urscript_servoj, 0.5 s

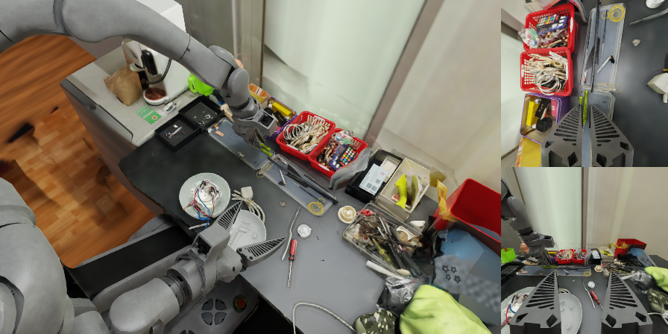R joints -144 3 10 -167 4 -24 8, 351 -259 239, 93 2 -37, 2 -100 2, 119. L joints -34 -10 152 -62 -96 28 -19, 627 -13 56, 28 -9 -96, -95 -13 -27, 17. Camera 93 -467 955, 41 38 -83, 69 -72 1
servoj([-2.5181, 0.0549, 0.1675, -2.9145, 0.0773, -0.4247, 0.1353]) # right
rq_move(2) # right
servoj([-0.5894, -0.1749, 2.6513, -1.0801, -1.6755, 0.4904, -0.3399]) # left
rq_move(218) # left

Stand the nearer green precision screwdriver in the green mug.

rq_move(3) # right
servoj([-0.5404, -0.1620, 2.6048, -1.0264, -1.5602, 0.5009, -0.3981]) # left
rq_move(220) # left
